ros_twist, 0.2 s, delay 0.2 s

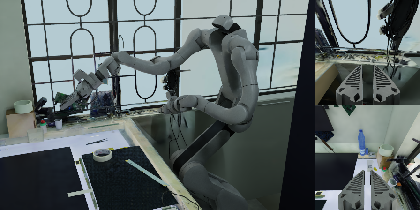R 859 -133 188, 80 0 -59, 0 -100 0, 21. L 256 -253 43, 6 -89 -45, -100 -7 1, 39. Camera 955 1633 814, -31 -89 -34, -94 33 0

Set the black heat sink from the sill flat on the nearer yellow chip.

right_twist: {linear: {x: 0.000, y: 0.000, z: 0.000}, angular: {x: 0.00, y: 0.00, z: 0.00}}
right_gripper: {position: 0.022}
left_twist: {linear: {x: -0.018, y: -0.010, z: -0.004}, angular: {x: 0.01, y: 0.00, z: -0.06}}
left_gripper: {position: 0.040}
